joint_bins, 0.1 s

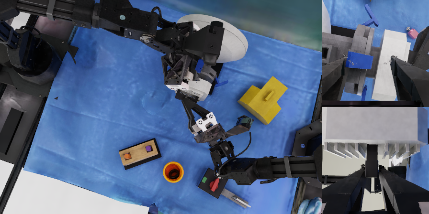R joints 23 25 35 69 -78 61, -1 -9 160, 66 75 4, 2 3 -100, 12. L joints 10 0 9 -4 46 5, 67 -8 236, 6 -56 -83, -99 -11 1, 45. Camera -185 8 911, 19 6 -98, 31 -95 0

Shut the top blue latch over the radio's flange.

128 128 128 128 128 128 0 125 127 129 131 127 123 162
